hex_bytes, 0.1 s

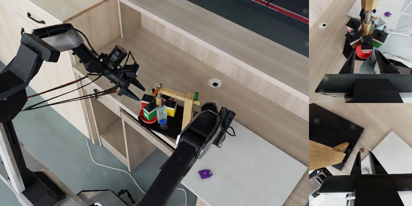R 214 1027 767, -4 70 71, 100 -1 6, 21. L -57 914 847, 77 59 -25, -31 2 -95, 51. Camera 1073, 0 75 66, 100 0 0

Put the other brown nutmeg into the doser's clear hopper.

7FD7F681E800800800CAB7EF80682B800800800833
